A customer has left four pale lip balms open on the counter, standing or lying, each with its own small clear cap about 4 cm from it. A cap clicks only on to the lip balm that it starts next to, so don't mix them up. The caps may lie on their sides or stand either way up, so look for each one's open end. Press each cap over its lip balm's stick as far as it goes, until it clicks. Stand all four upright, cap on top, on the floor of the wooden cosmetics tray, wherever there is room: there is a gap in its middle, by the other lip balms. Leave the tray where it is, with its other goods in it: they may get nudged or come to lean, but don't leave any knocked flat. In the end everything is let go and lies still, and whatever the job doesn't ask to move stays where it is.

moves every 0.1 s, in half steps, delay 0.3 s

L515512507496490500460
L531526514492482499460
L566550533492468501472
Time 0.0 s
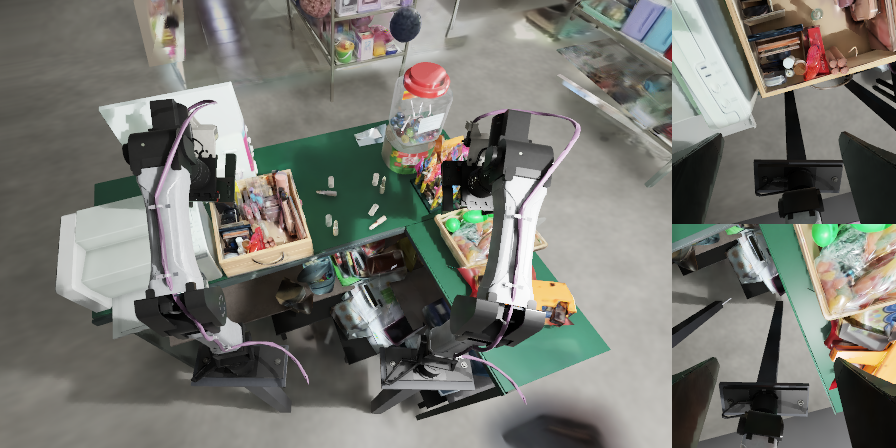C558 R573660362499590544600500501087 L434660363500589545600499501087

L588568551494458504495
L606580558498456504500
L610580561502458504500
L612576561502466504500
L616572561502472504500
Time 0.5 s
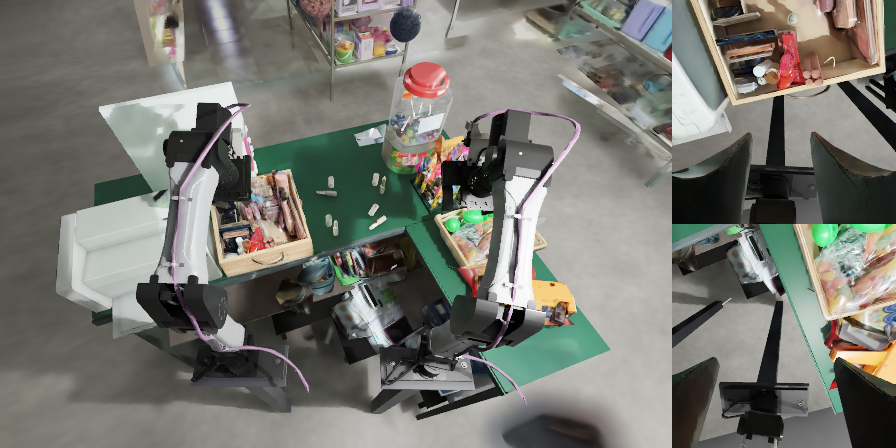C558 R573660362499590544600500501087 L448669368497591541600500508043

L613576565504478502500
L615578569506482500500
L605584572510480501500
L599588574514478501500
L581592573518474501500
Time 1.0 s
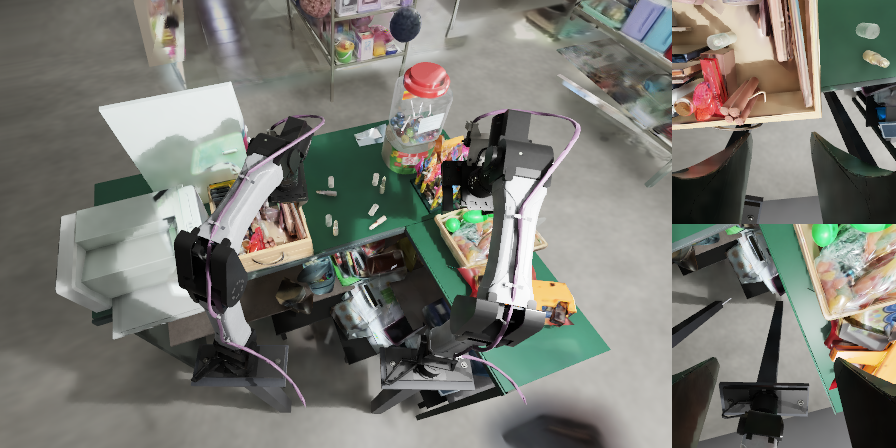C558 R573660362499590544600500501087 L474687380490592537598503518043

L567592569520472504500
L543584560522472504500
L526580548520474504500
L510558531516480503500
L500546520512484505500
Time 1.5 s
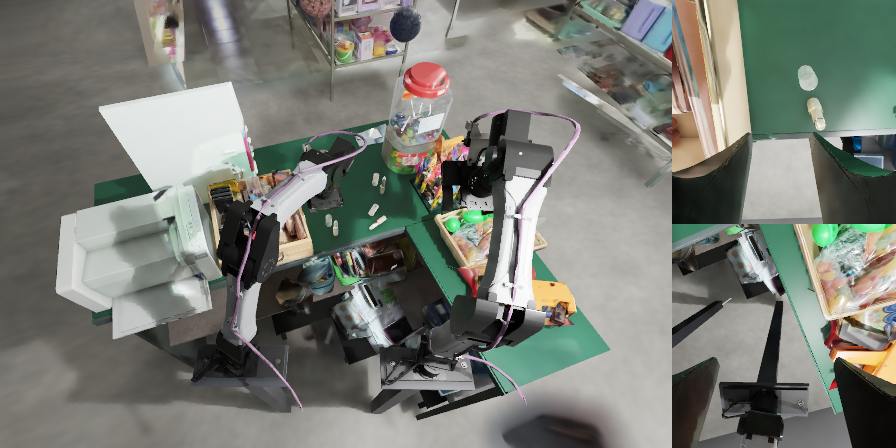C558 R573660362499590544600500501087 L494709393485590542596502529043

L497526512508490505500
L497514508506494504500
L498508504504496504500
L500508504504496504500
L500508504
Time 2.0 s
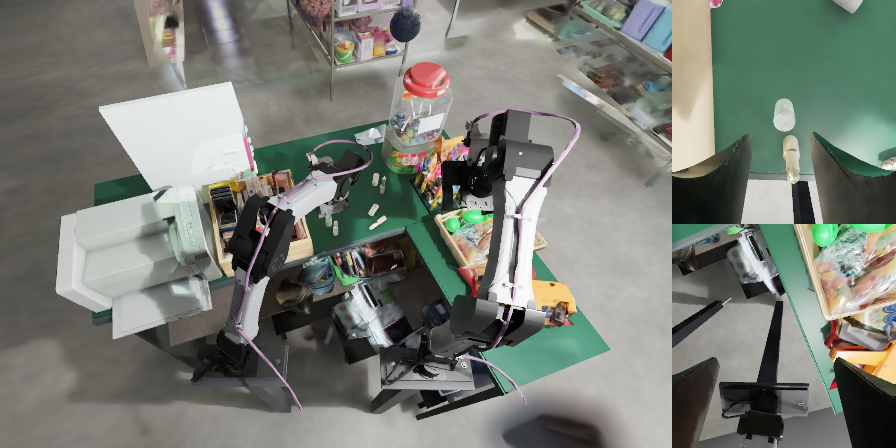C558 R573660362499590544600500501087 L496719398481586547593500538043

L500508504
L500508502
L498506502
hold
hold
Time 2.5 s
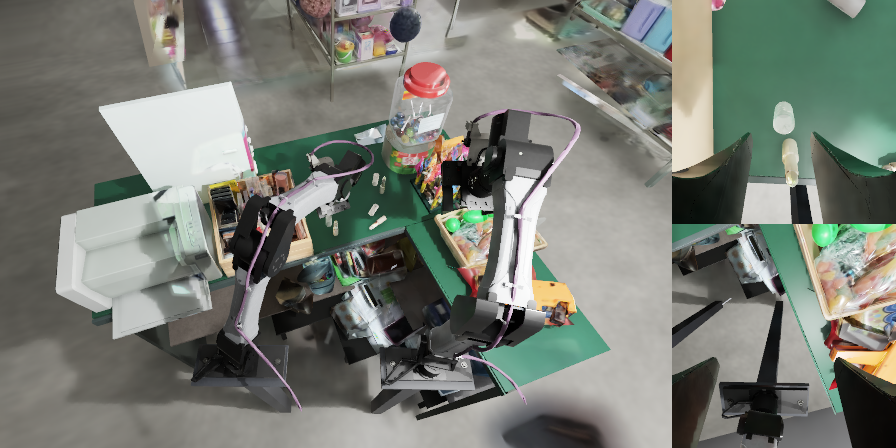C558 R573660362499590544600500501087 L496719398479585548592500539043

hold
hold
L502508500
L502514502
L502528500
L500540498
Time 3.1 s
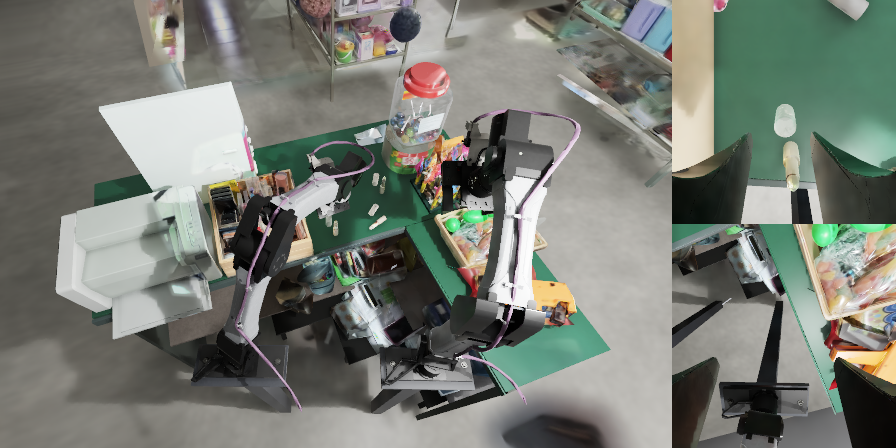C558 R573660362499590544600500501087 L496720398478585549592501540043

L500540498
L498536498
L500524498
L500514500
L500506500
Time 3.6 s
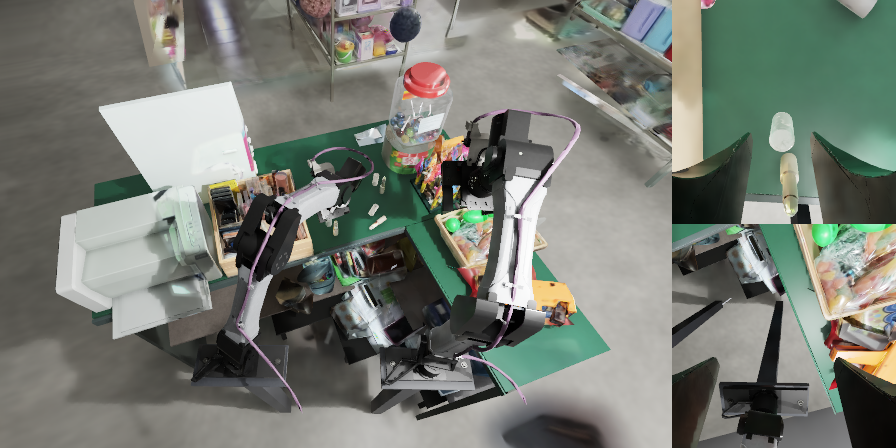C558 R573660362499590544600500501087 L497727399478585549592500540043

hold
hold
hold
L500500500500502500460
L500500500500502500460
L500500500500500500476
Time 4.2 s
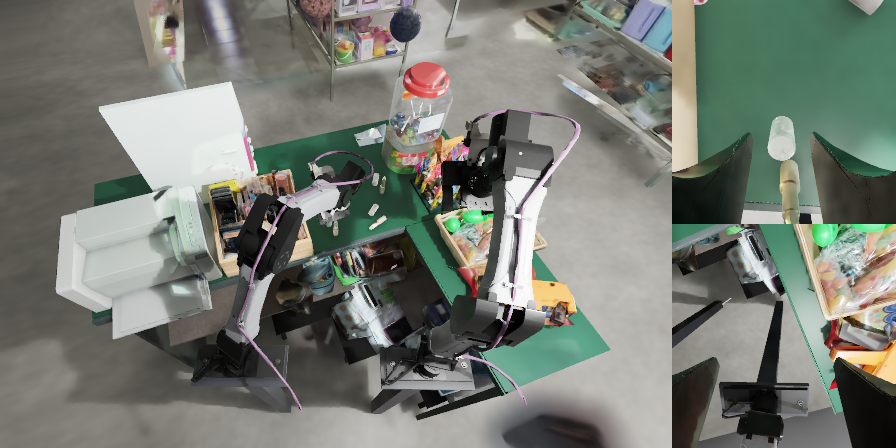C558 R573660362499590544600500501087 L497729399478585549592501540043

L500500498500500500482
L500500500500500500482
L500500500500500500482
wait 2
L500486500
L500472500
L504428496
L510384497
L534336499513516489490
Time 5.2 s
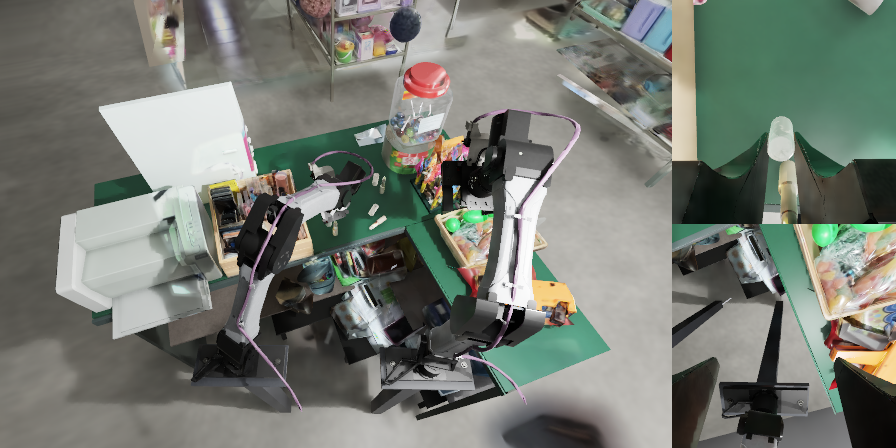C558 R573660362499590544600500501087 L497729399478585549592501540018

L550306496522530482490
L549334484524554482490
L548374478525574482490
L526442474515568491490
L506496468502554504490
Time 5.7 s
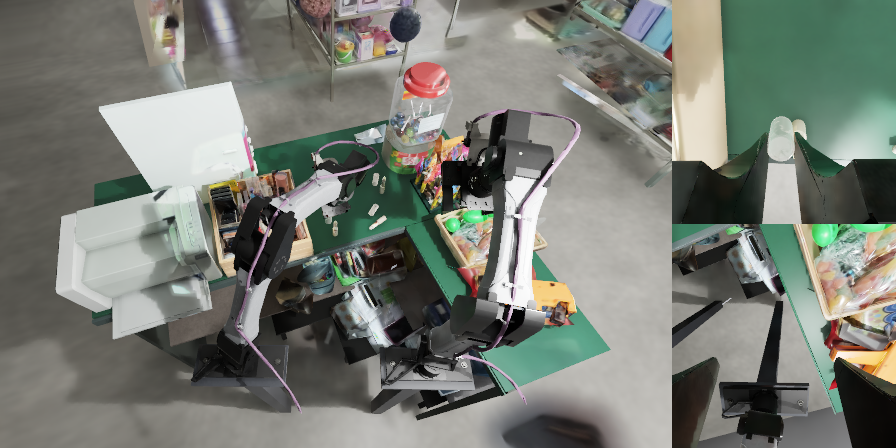C558 R573660362499590544600500501087 L498713394480586547595504532018

L504516480496534506490
L503508488496520504490
L506490498500512498490
L506490500502508498490
L504490500502506498490
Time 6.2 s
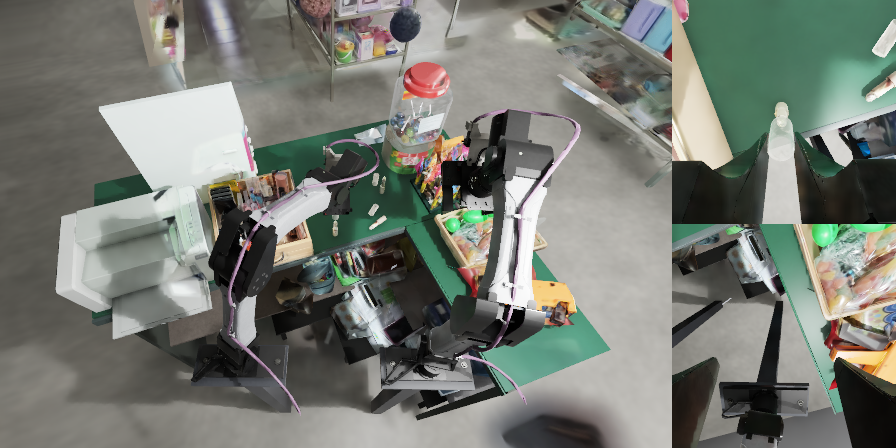C558 R573660362499590544600500501087 L502707391500583556600498502018

L502488500
L504488500
L504486500
L504486500
L504488500
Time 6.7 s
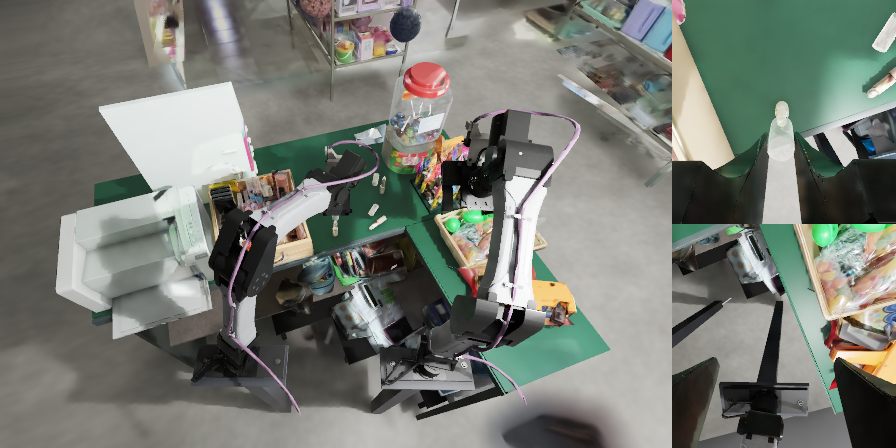C558 R573660362499590544600500501087 L502708391501583556600499500018

L504488500
L502488500
L502488500
L500488502
L500488502
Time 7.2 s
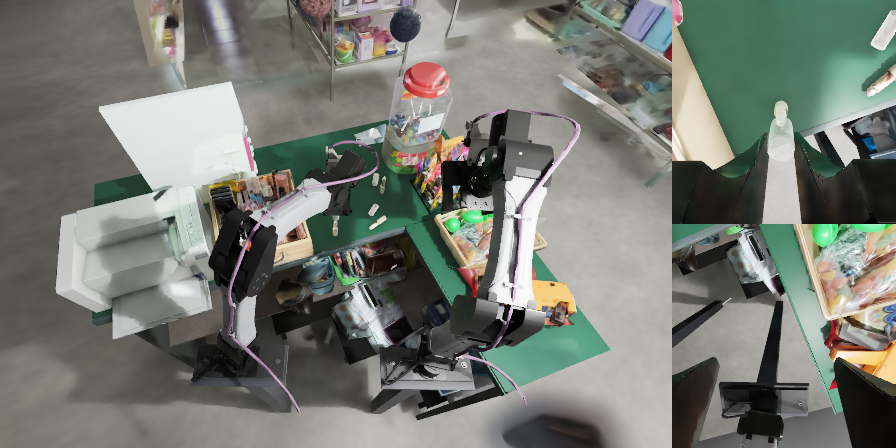C558 R573660362499590544600500501087 L503708391502583555600499498018

L500488502
L500490502
L500494502
hold
hold
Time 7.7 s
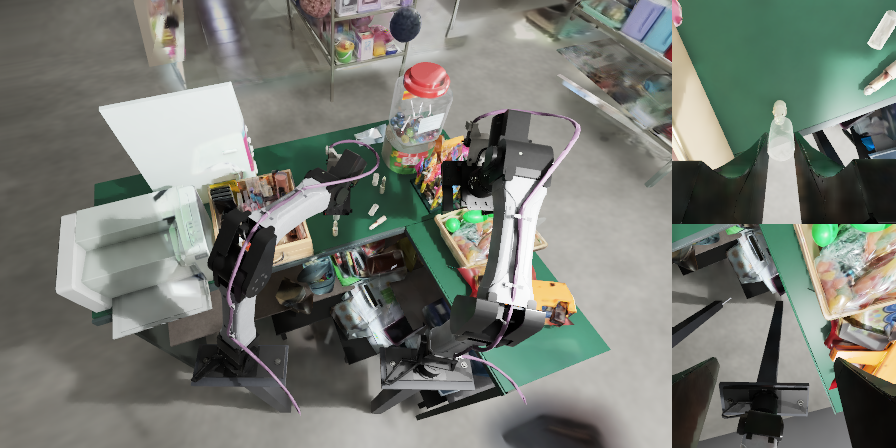C558 R573660362499590544600500501087 L503707390503583556600498498018

hold
L500502502
L498504500498500502490
L498512500
L500518500496500504490
L498526500494500504490
L498532500492500505490
L500540498492500505490
L500546498489500507490
L498552498487500509490
L498558498487500509490
L498562498489500507490
L498566498492500503490
L496574494492500503490
L491582485490500505490
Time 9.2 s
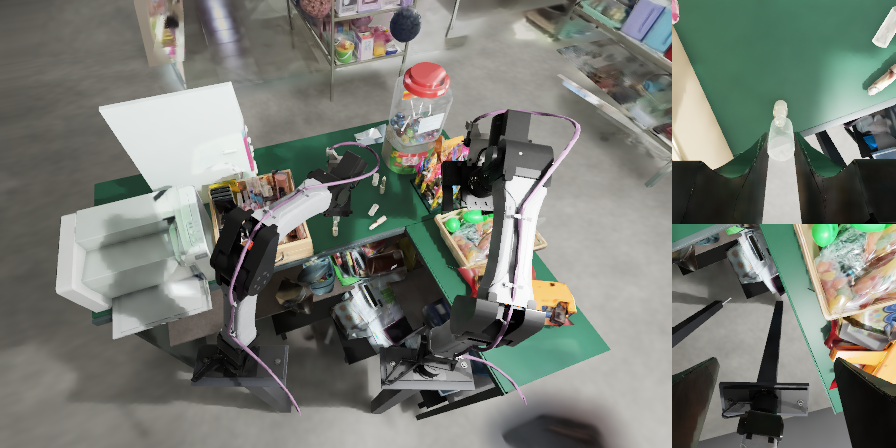C558 R573660362499590544600500501087 L503709391502584555600499498018

L491574487490500505490
L489570483487500507490
L491558487487500507490
L489552487487500507490
L491550489487500507490
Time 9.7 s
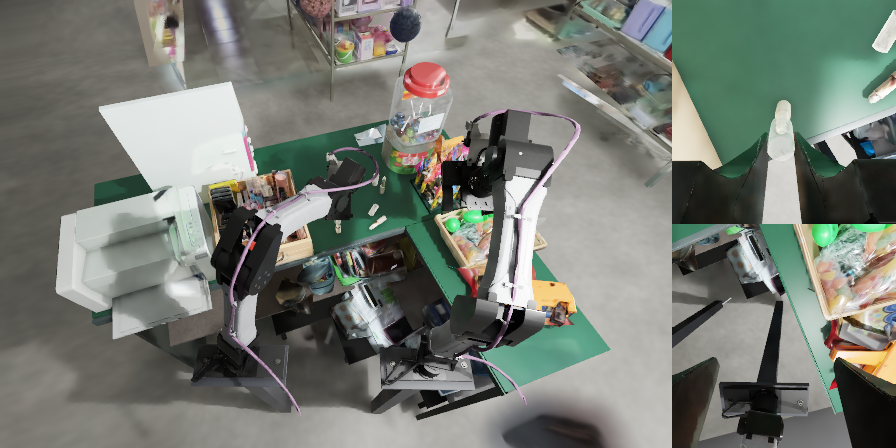C558 R573660362499590544600500501087 L504714391504582557600497497018

L491550489487498507490
L491550489489498507490
L491542489489498507490
L493528491494498506490
L494516496
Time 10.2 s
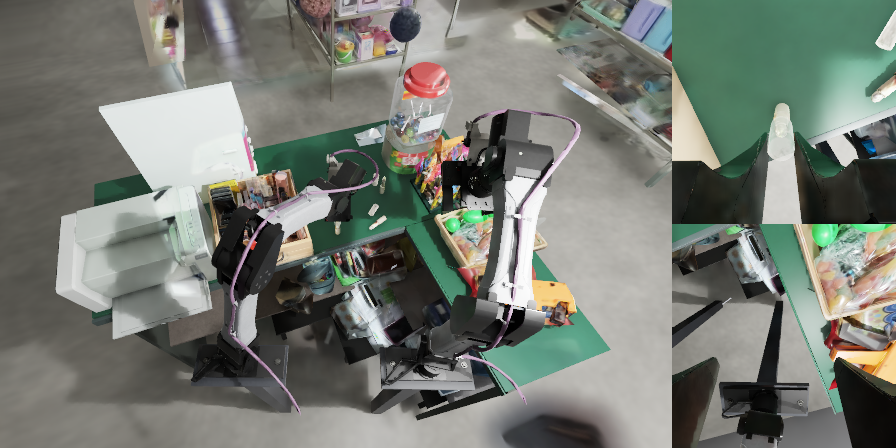C558 R573660362499590544600500501087 L504716391504583555600498497018

L494508496
L496506496
L496506498
L496506498
L496506498
L496506498
L496504498
L496504498
L496504498
L496504498
L496504498
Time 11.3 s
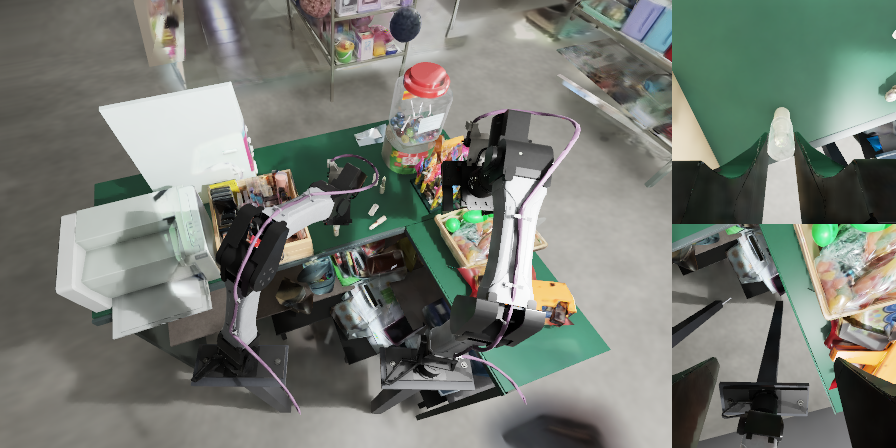C558 R573660362499590544600500501087 L503720390502585553600499498018

L496504498
L496504498
L496504498
L498504498
L498504498
L498504498
L498504498
L493522487492502503490
L490542475485502507490
L485560465479504510490
L480578452471504512490
L476590444467504513490
L477594440465504513490
L478590444467504513490
L478588444467504513490
L489558465479504508490
L497530486490504503490
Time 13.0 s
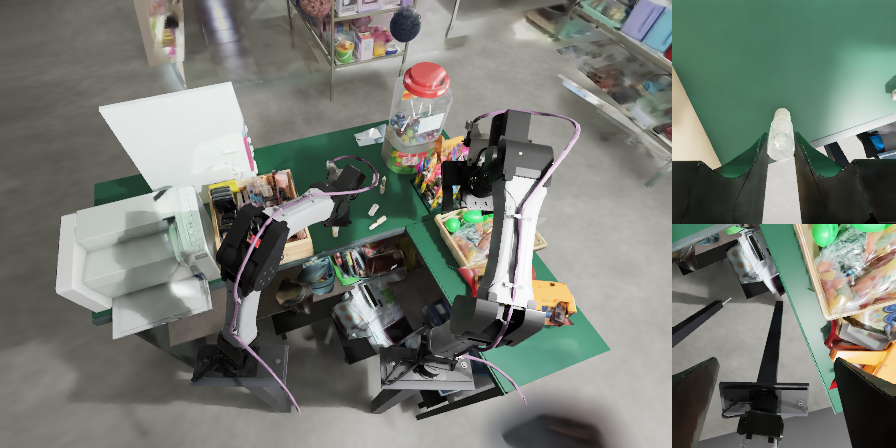C558 R573660362499590544600500501087 L502721389501585552600500498018

L502510498496502500490
L507492509504502496490
L505494508
L504496504
L504498502
L504498502
L504498502
L504498502
L504498502
L504498502
L504496502
L504496502
L504496504
L504496504
L504496502
R493506517504492500460 L504484502
R483512535508486501460 L504472504
R466530574512478503473 L504440504
R446546602512470505495 L505408508
R432560623510468505500 L492372521511492491490
R428566627508468507500 L483336543524484482490
R428564627508470505500 L456310555534472477490
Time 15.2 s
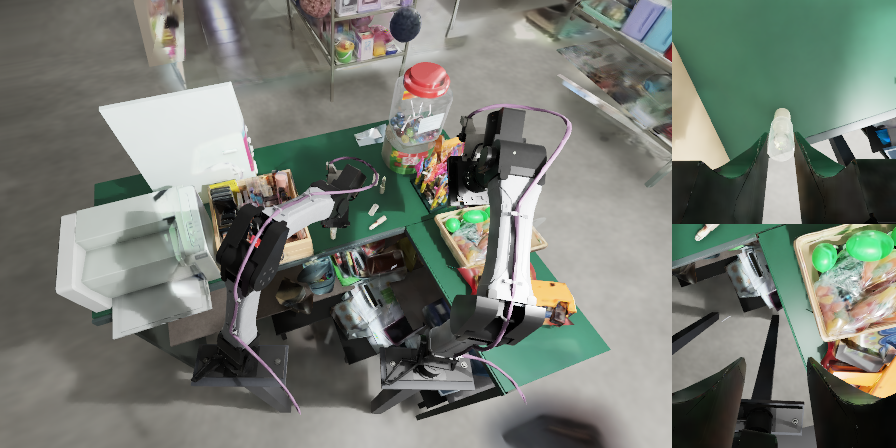C558 R571661370497586551600499507045 L500721386497588547600505498018

R428562627508472505500 L433290555540464475490
R428564629510472505500 L414292545542470475490
R429558633514474505500 L401306536542480477490
R432556631516474505500 L384348523536492481490
R432558627514474505500 L358380515531500490490
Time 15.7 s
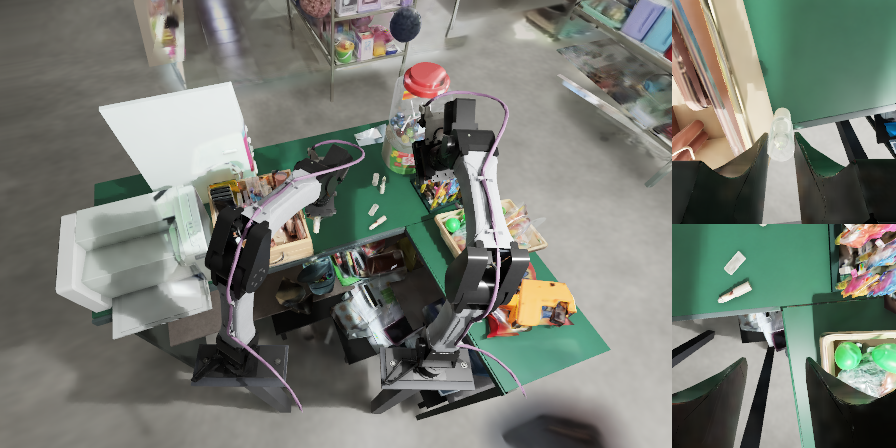C558 R558675398486582555597499526044 L487705387488589544599508511018

R434572621512476505500 L359428513531492492490
R437584617512478505500 L370466516529484492490
R444592602510482505500 L398484518527480492490
R449594588506484504500 L418484522527478494490
R461582567504488504500 L456470521525488494490
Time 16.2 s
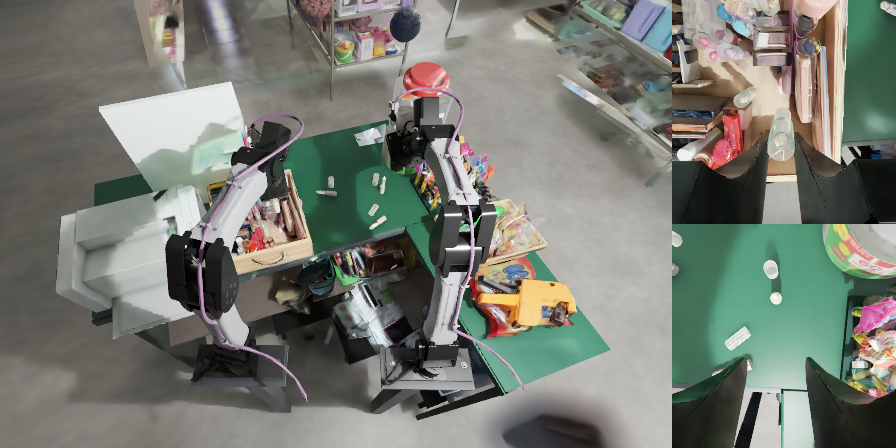C558 R547692425476578558592498540044 L458691390485584553596500527018

R466568555506490504500 L478460518525494494490
R473542540506492502500 L496450520525498494490
R476524530506494502500 L503450518522500496490
R478506522506494502500 L504442520522502496490
R480494519506496502500 L504438522524502496490
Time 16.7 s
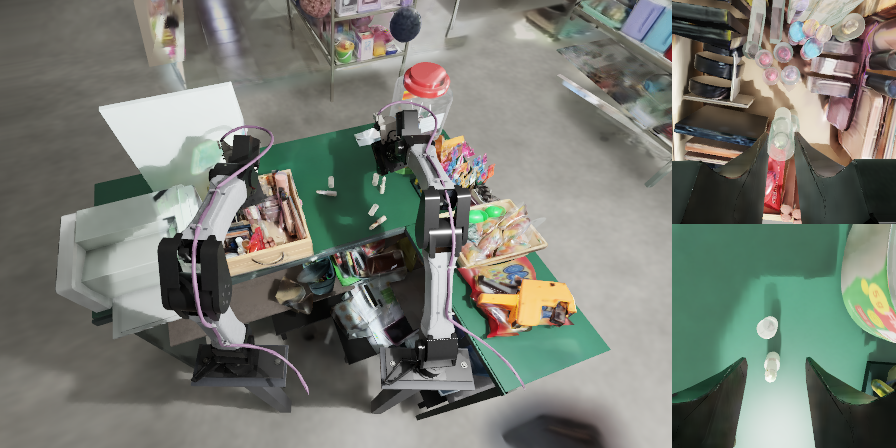C558 R541714439472578556589499546044 L443700390478583551592500540018

R485490517506496502500 L504436522524502496490
R485492515506496502500 L504436522524500496490
R485496513504496502500 L504434522524502496490
R485496511504496502500 L504434522524502496490
R485496509 L505442518520500496490
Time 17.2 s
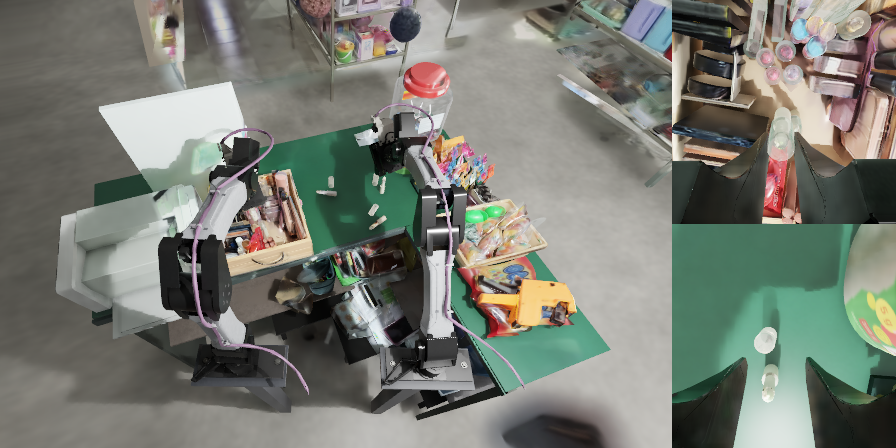C558 R540716441471577557589499546044 L443701390478583551592500540018

R490498505 L505456514514502495490
R494498504 L505470514510502497490
R500500502 L505480512506500496490
L504486506
L502492504
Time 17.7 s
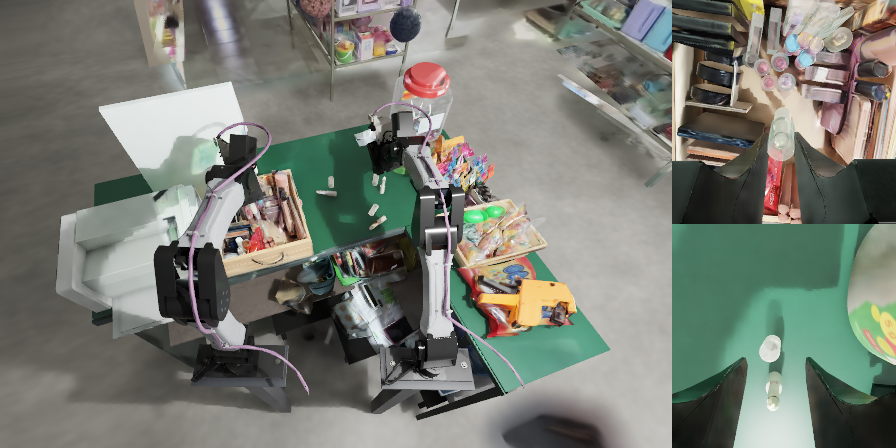C558 R538716442470576557588499548044 L443695392479579557592496540018

hold
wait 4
R498508500 L496502498
R496516500 L494502496500498504490
R492538493496500500500 L494508498498498504490
R489562485490500499500 L494514498496498504490
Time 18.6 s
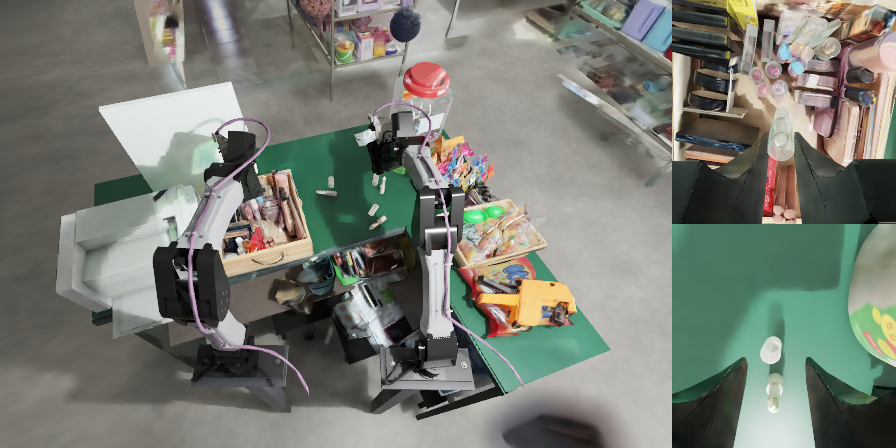C558 R538716443469576558588499548044 L444693393480578559592493539018

R490578479486500499500 L496530500490498503490
R492582477486500499500 L496544500486498503490
R498566480488502499500 L496562502482498505490
R499550482490502499500 L496574502478498504490
R499536484490502499500 L496582500476498504490
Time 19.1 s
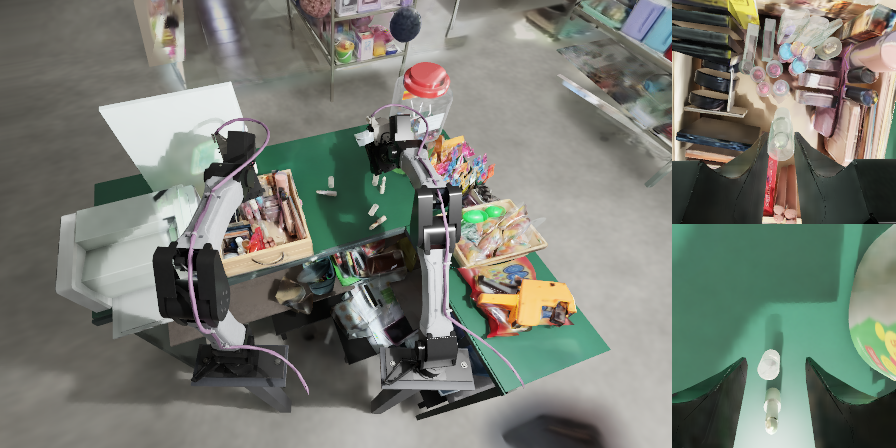C558 R536719445469574560587498549044 L443694393480578559592494539018

R499530482490502499500 L496584500476498504490
R499530482490502499500 L494580498482498505490
R499524482492502499500 L494578496490498503490
R499522482492502499500 L495576492494496504490
R499522482492502499500 L494588477488496503490
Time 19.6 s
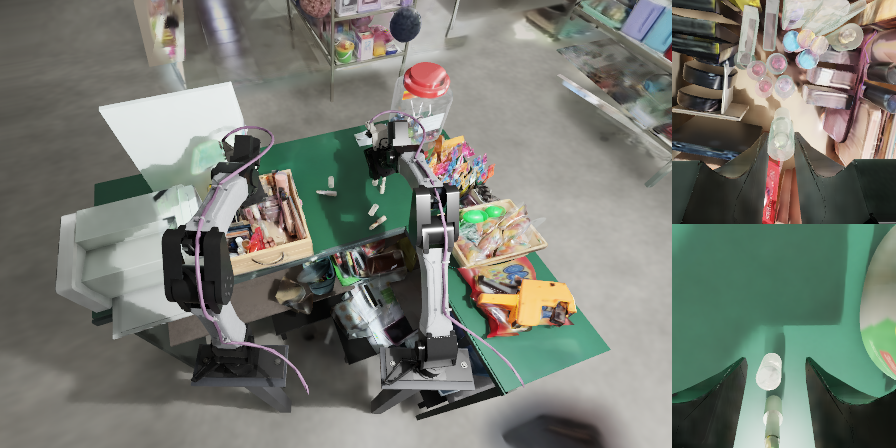C558 R536724445469575559587498549044 L444704394480584550592499540018

R499518484494502500500 L494584475486496503490
R499512490 L494578477486496503490
R500504496 L494570477486496503490
R502494500 L494562477488498503490
R502494502 L494554477488498505490
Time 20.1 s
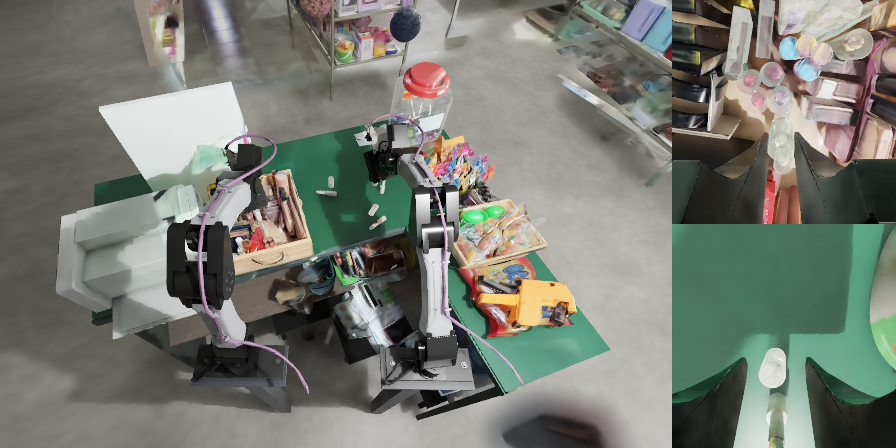C558 R536727443469577556587500549044 L444711396480583552591497541018

R502494502 L494550477486498505490
R502492502 L494546479488498505490
R500492502 L494546479488498505490
R500494502 L494546479488498505490
R500494500 L495538482488498503490
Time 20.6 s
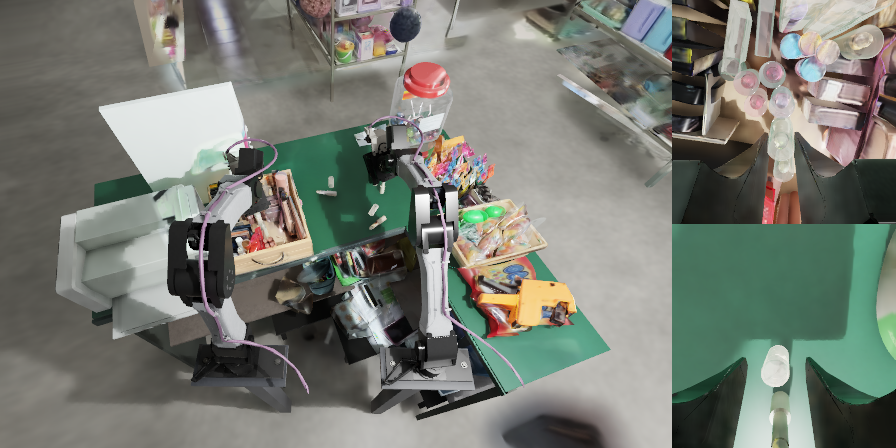C558 R536728442470577556588500548044 L444714395479583552591497541018

R500494500 L499522490494500502490
R500494500 L500506496
R500492502 L500504496
R500490502 L500504496
R500492502 L500504496
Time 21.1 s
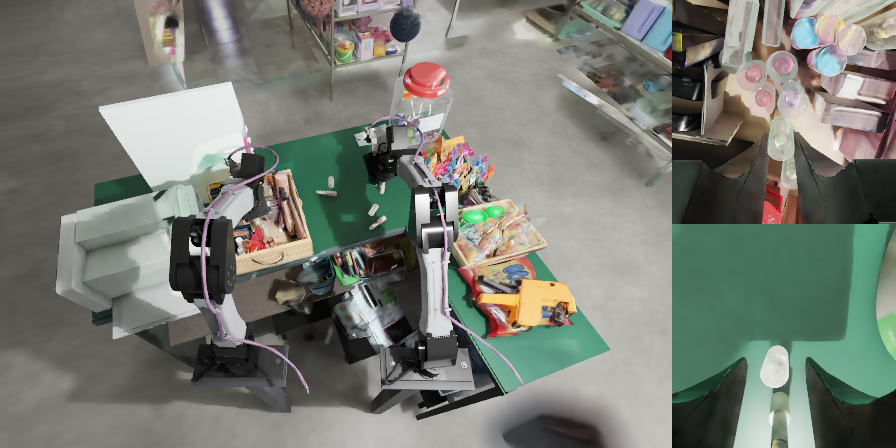C558 R536728442470577556588500548044 L443719393478585547591500542018

R500492502 L500504496
R500492502 L500504496
R500492502 L500504496
R500492502 L500504496
R500492502 L500504496
R500492502 L500504496
R500492502 L500504496
R500492502500500500460 L500504498498500500514
R500492502500500500460 L500504498498500500509
R500492504502500500477 L500504498498500500507
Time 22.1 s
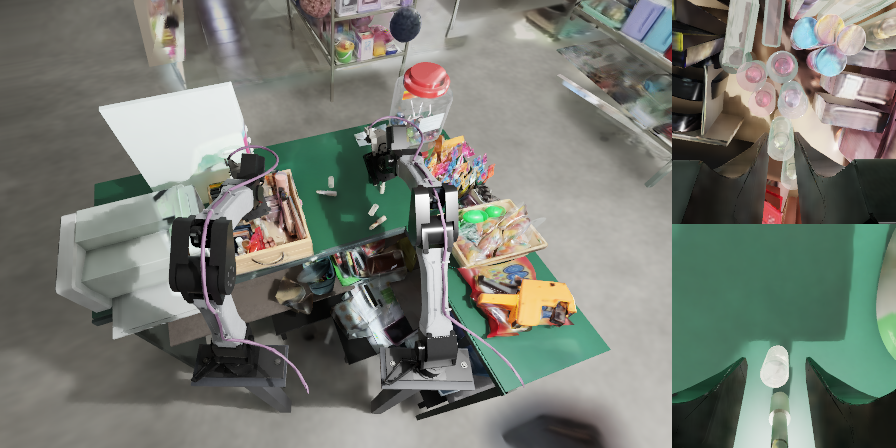C558 R536728442470577556588500548044 L443719393478585548591500542018

R500490504502500500484 L500492506
R500490504502500500484 L501488510
R500490504502500500484 L501488510
R500492504 L501488510
R500494504 L501488510
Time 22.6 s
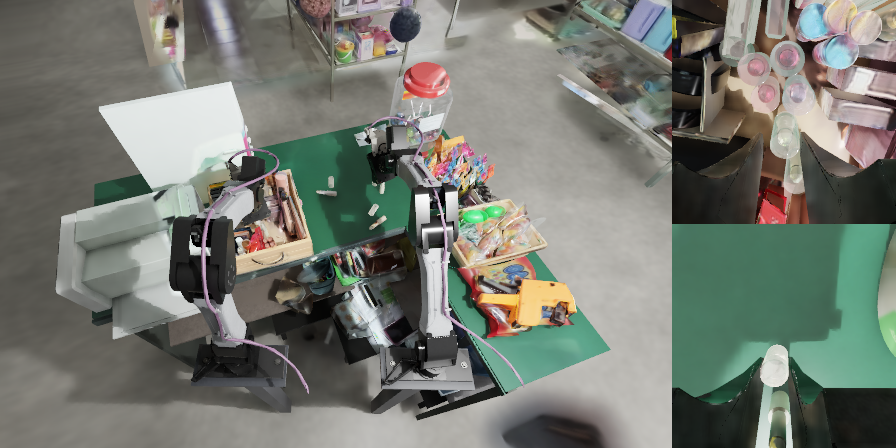C558 R536729442470578555588500548018 L443721392477586546591501542027

R500496502 L501488510
R500484502 L501476510
R500476500 L501466510
R502440498 L501442512
R504410496504502500490 L501420514
